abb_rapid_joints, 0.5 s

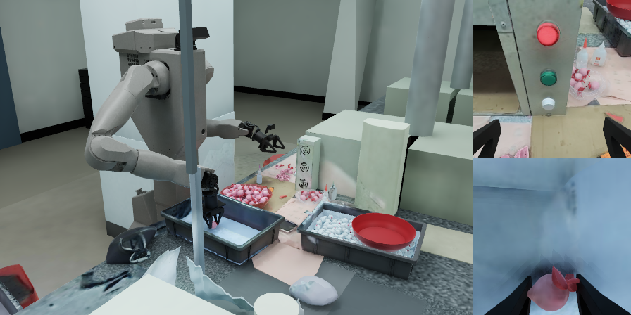R joints -40 -59 82 111 47 15 61, 393 -214 32, 6 5 -100, 27 96 6, 39. L joints -40 5 26 -128 14 23 19, 375 391 197, 93 -2 -36, -2 -100 1, 89. Camera 1346 -1466 909, -52 78 -34, 83 55 0
T_ROB_R: MoveAbsJ [-40.1,-59.5,82.1,110.6,47.3,14.5,61.4], vmax, fine, tool0;
T_ROB_R: g_MoveTo 38.6;
T_ROB_L: MoveAbsJ [-39.5,5.1,25.9,-128.4,13.8,23.1,18.8], vmax, fine, tool0;
T_ROB_L: g_MoveTo 89.3;

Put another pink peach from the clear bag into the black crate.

T_ROB_R: MoveAbsJ [-40.1,-58.9,82.4,110.1,47.7,14.9,61.2], vmax, fine, tool0;
T_ROB_R: g_MoveTo 50.5;
